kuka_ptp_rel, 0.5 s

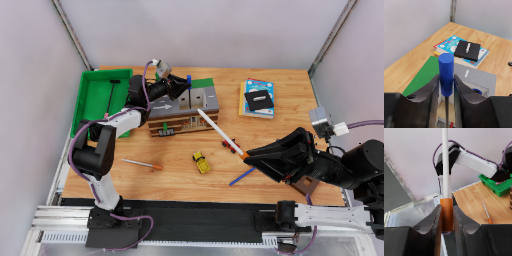R joints 78 38 78 -31 2 17, 44 -100 495, 25 96 16, 94 -20 -29, 16. L joints -16 103 63 48 44 -7, 450 51 252, 50 -86 9, -87 -49 5, 15. Camera -164 19 960, 51 1 -86, 2 -100 0

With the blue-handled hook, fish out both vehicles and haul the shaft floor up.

R: GRIP(0.0)
L: PTP_REL {A1 -0.03, A2 -2.02, A3 5.40, A4 -7.54, A5 -0.18, A6 -0.21}
L: GRIP(0.0)
